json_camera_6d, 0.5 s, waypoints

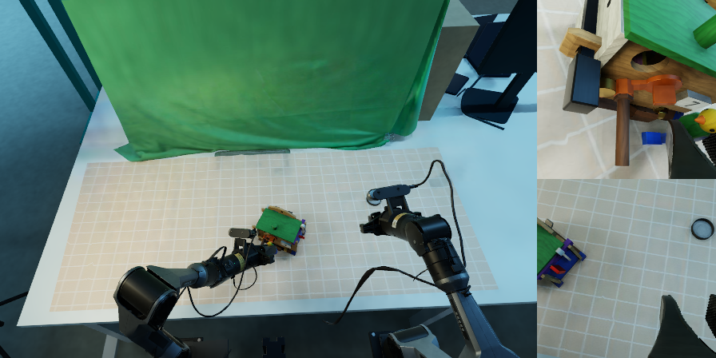R 277 100 842, -11 0 99, 97 -20 11, 26. L 3 212 1008, 66 -12 74, 75 -2 -67, 19. Camera 1027, -2 -56 -83
{"right": {"position": [0.277, 0.100, 0.842], "rotation": [-0.195, -0.981, -0.022, 0.975, -0.196, 0.108], "gripper": 0.026}, "left": {"position": [0.003, 0.212, 1.008], "rotation": [-0.098, -0.992, -0.080, 0.745, -0.020, -0.667], "gripper": 0.019}}

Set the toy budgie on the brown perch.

{"right": {"position": [0.277, 0.100, 0.842], "rotation": [-0.195, -0.981, -0.021, 0.975, -0.196, 0.108], "gripper": 0.026}, "left": {"position": [-0.005, 0.211, 1.011], "rotation": [-0.093, -0.992, -0.079, 0.737, -0.016, -0.676], "gripper": 0.000}}
